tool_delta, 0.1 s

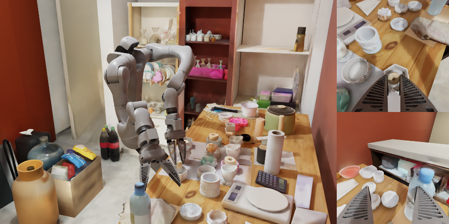R -22 619 922, 28 44 -85, -95 0 -31, 119. L 53 740 1315, 13 86 -49, -97 1 -24, 31. Base. Camera 821, 0 34 94, 100 0 0

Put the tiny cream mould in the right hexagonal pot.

R500500500 L490505517499499499485 B500500500
